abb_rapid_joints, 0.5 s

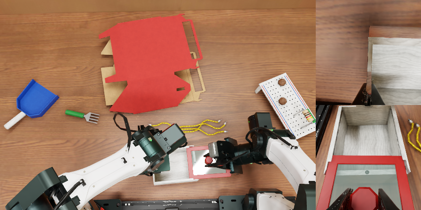R joints -2 76 26 -49 -52 -98, 139 -123 75, -6 79 -61, 100 4 -4, 22. L joints -55 87 49 -52 2 -59, 131 50 67, -3 -3 -100, 6 -100 3, 4. Camera 29 36 910, 33 -1 -94, -3 -100 0
T_ROB_R: MoveAbsJ [-2.2,76.2,26.0,-48.7,-51.7,-98.3], vmax, fine, tool0;
T_ROB_R: g_MoveTo 21.8;
T_ROB_L: MoveAbsJ [-55.4,86.8,49.2,-52.1,2.0,-58.8], vmax, fine, tool0;
T_ROB_L: g_MoveTo 3.9;

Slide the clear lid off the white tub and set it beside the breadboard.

T_ROB_R: MoveAbsJ [-9.4,78.0,30.5,-57.0,-47.8,-109.9], vmax, fine, tool0;
T_ROB_R: g_MoveTo 10.8;
T_ROB_L: MoveAbsJ [-55.2,85.9,48.1,-52.5,0.1,-57.9], vmax, fine, tool0;
T_ROB_L: g_MoveTo 0.0;
